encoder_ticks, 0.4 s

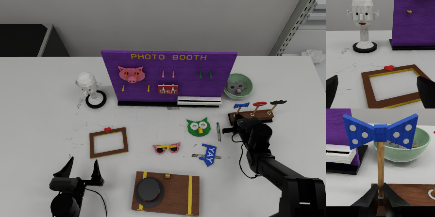R joints -2 97 39 36 -10 -4, 451 -299 55, 93 11 -34, 12 -99 0, 6. L joints -1 1 0 -3 1 0, 241 299 99, 99 -4 -11, -4 -100 2, 88. Camera 5 0 908, 49 1 -87, 1 -100 -1
2030,3155,2488,2457,1936,2001,6,2041,2061,2047,2014,2061,2047,88

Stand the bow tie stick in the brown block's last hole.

2029,3154,2488,2451,1934,2000,18,2041,2061,2047,2014,2061,2047,88
